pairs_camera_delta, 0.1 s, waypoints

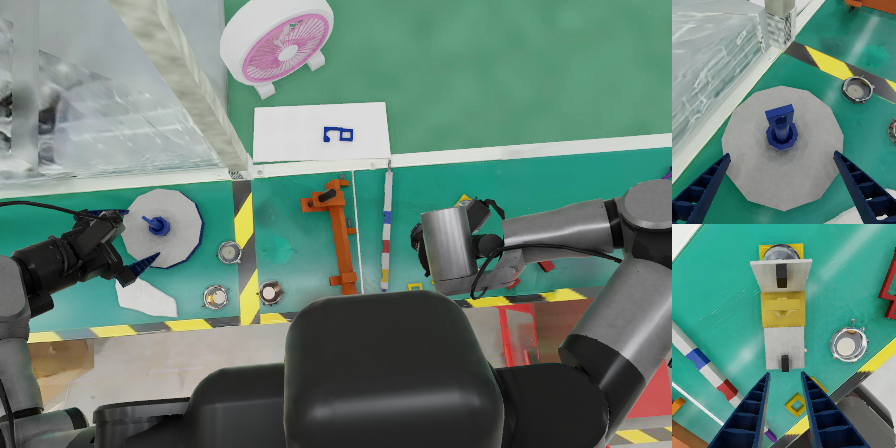R 192 56 1079, 11 3 99, 77 63 -11, 30. L -381 21 1092, 56 -31 77, 61 78 -13, 101. Camera 1147, 0 -17 -99

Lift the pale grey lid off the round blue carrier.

R: position x=+0 y=+0 z=+0 rotation rx=-0.4 ry=+0.1 rz=+0.7 grip=-1 | L: position x=+4 y=+2 z=+2 rotation rx=-0.4 ry=-0.6 rz=-3.4
